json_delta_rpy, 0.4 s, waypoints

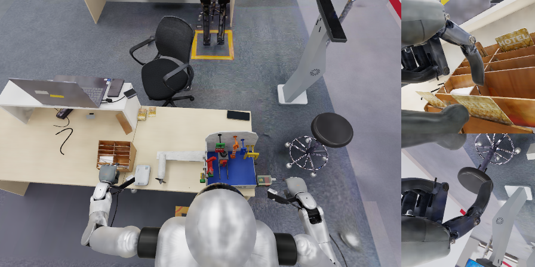R 302 -377 163, 12 -10 -99, 99 10 11, 44, tips 48 117 111, 43 171 116, 15 109 55, -1 115 59, -24 114 57. L 386 554 101, 55 13 -82, -83 2 -55, 28, tips 41 -120 91, 44 -145 128, 17 -105 64, 1 -110 63, -23 -110 63. Camera -19 39 1316, 47 3 -88, 4 -100 -1

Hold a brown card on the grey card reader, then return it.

{"right": {"position": {"x": 0.0, "y": 0.0, "z": -0.1}, "rotation": {"roll": 0.0, "pitch": 0.0, "yaw": 0.1}, "grip": 0.48, "thumb": {"thumb_x": -0.1, "thumb_y": 0.2, "thumb_z": -0.1}, "index": {"index_x": -0.1, "index_y": -0.7, "index_z": 0.1}, "ring": {"ring_x": 0.0, "ring_y": 0.0, "ring_z": -0.1}}, "left": {"position": {"x": 5.3, "y": -1.0, "z": -9.7}, "rotation": {"roll": -0.1, "pitch": 0.0, "yaw": -0.1}, "grip": 0.33, "thumb": {"thumb_x": -0.1, "thumb_y": -0.1, "thumb_z": -0.3}, "index": {"index_x": 0.0, "index_y": 0.3, "index_z": -0.1}}}
